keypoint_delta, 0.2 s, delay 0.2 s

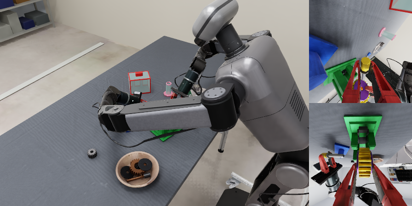R 92 765 930, -48 77 -43, 66 -1 -76, 34. L -43 818 999, 66 62 43, 22 -70 68, 20. Camera 906, 0 63 78, 100 0 0

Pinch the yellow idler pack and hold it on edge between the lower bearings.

R500500500522500474478500526 L521504550501543431495513465
